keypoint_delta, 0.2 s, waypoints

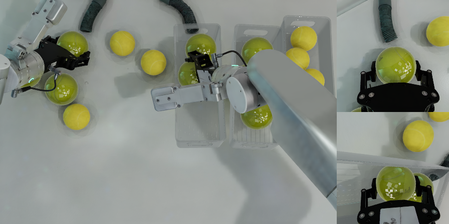R 49 823 323, -34 85 41, -25 -50 83, 63. L -219 833 391, 33 74 58, 87 0 -50, 64. Camera 867, -1 96 28, 100 1 0

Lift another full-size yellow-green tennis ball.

R500497498503504492499498504 L501492501487501507513501492
